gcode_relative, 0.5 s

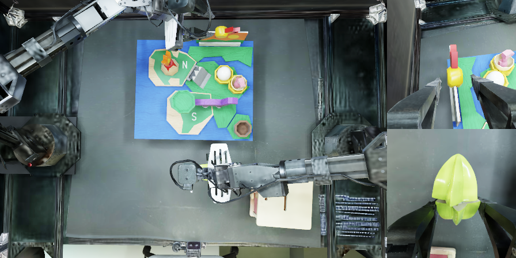R -73 -53 70, -4 23 -97, 100 3 -4, 45. L 294 -39 231, -2 -88 -48, -100 5 -6, 35. Camera 6 -14 861, 5 2 -100, 0 -100 -2

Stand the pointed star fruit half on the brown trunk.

T1 G91 G1 X2.3 Y2.1 Z23.9 A0.2 B-0.1 C-0.3 S0.0
T2 G91 G1 X-6.8 Y7.5 Z10.5 A0.5 B4.0 C-1.0 S35.8
